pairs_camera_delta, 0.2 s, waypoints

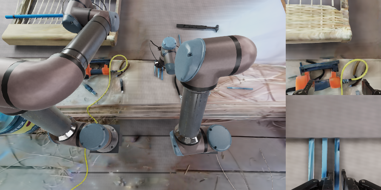R 145 -192 1110, 0 29 96, 100 5 -2, 17. L -265 -339 903, 0 29 96, 100 5 -1, 87. Camera 999, 0 -32 -95

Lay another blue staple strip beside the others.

R: position x=+1 y=-15 z=-41 rotation rx=+0.1 ry=+0.0 rz=-0.2 | L: position x=+0 y=+0 z=+0 rotation rx=+0.0 ry=+0.0 rz=+0.0 grip=+1
